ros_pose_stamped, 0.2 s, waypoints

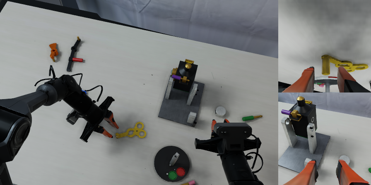R 350 -193 185, 83 22 -50, 25 -97 0, 28. L 300 123 39, -18 -62 -76, 97 -26 -1, 30. Camera 68 -32 895, 41 10 -91, 25 -97 0
right_pose: {position: {x: 0.3501, y: -0.1932, z: 0.1845}, orientation: {x: -0.860, y: -0.110, z: -0.494, w: 0.066}}
right_gripper: {position: 0.0276}
left_pose: {position: {x: 0.3000, y: 0.1227, z: 0.0387}, orientation: {x: 0.744, y: 0.572, z: -0.278, w: 0.206}}
left_gripper: {position: 0.0295}

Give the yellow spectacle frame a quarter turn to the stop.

right_pose: {position: {x: 0.3502, y: -0.1931, z: 0.1846}, orientation: {x: -0.860, y: -0.110, z: -0.494, w: 0.066}}
right_gripper: {position: 0.0275}
left_pose: {position: {x: 0.2981, y: 0.1127, z: 0.0280}, orientation: {x: 0.744, y: 0.572, z: -0.274, w: 0.210}}
left_gripper: {position: 0.0307}
